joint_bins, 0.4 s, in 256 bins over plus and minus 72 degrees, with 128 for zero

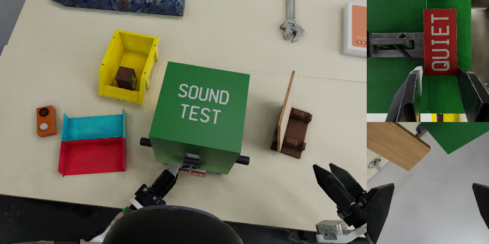R joints 17 -47 -53 -17 -83 -61 -26, 235 -249 177, 81 56 -18, -29 65 70, 78. L joints -18 50 -76 -28 57 43 28, 226 29 70, 82 -57 0, 1 0 -100, 31. Camera 81 -3 683, 40 4 -92, 11 -99 0

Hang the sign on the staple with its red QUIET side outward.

128 128 128 128 128 128 128 246 128 129 128 128 128 128 128 73
